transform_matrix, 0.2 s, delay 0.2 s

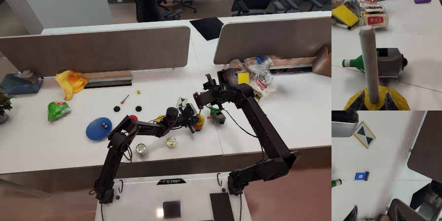R 373 -196 285, 64 25 -73, 64 35 68, 35. L 349 -178 107, 30 -92 -23, -95 -31 1, 18. Camera -153 14 913, 57 -2 -82, -6 -100 -2
right matrix: -0.431 0.637 0.639 0.373 0.900 0.354 0.255 -0.196 -0.064 0.685 -0.726 0.285; gripper: 0.035
left matrix: 0.082 -0.949 0.303 0.349 -0.215 -0.314 -0.925 -0.178 0.973 0.011 -0.230 0.107; gripper: 0.018

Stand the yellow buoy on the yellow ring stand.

right matrix: -0.632 0.678 0.375 0.317 0.770 0.495 0.402 -0.189 0.087 0.543 -0.835 0.260; gripper: 0.088
left matrix: -0.236 -0.949 0.210 0.311 -0.137 -0.181 -0.974 -0.160 0.962 -0.259 -0.087 0.150; gripper: 0.000
